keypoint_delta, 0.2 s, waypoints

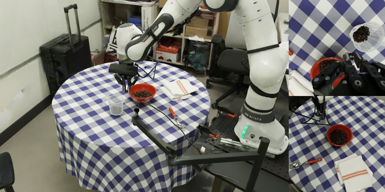R -91 731 1180, -2 100 -1, -98 -2 21, 14. Camera 855, 0 55 84, 100 0 0

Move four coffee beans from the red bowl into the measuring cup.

R461500480490500506516501501
